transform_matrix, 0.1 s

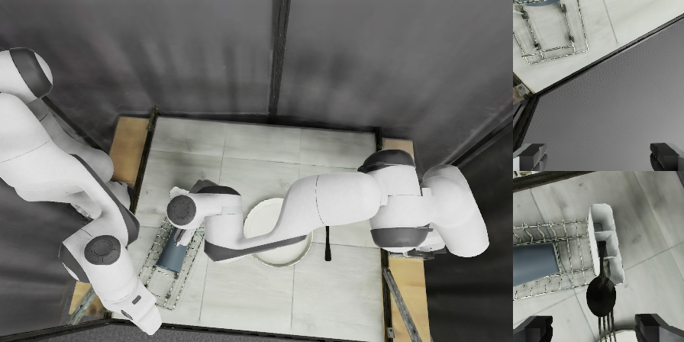R -47 171 218, 20 1 -98, 90 -39 18, 60. L -348 298 292, -50 -2 -87, -40 -88 25, 76. Camera -266 -5 1234, 34 2 -94, 9 -100 2
right matrix: 0.383 0.901 0.202 -0.047 0.919 -0.394 0.014 0.171 0.093 0.180 -0.979 0.218; gripper: 0.060
left matrix: 0.772 -0.398 -0.496 -0.348 -0.468 -0.883 -0.019 0.298 -0.430 0.247 -0.868 0.292; gripper: 0.076

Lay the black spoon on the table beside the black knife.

right matrix: 0.397 0.885 0.242 -0.038 0.913 -0.407 -0.008 0.179 0.092 0.225 -0.970 0.211; gripper: 0.063
left matrix: 0.771 -0.398 -0.496 -0.348 -0.469 -0.883 -0.019 0.298 -0.431 0.247 -0.868 0.291; gripper: 0.077
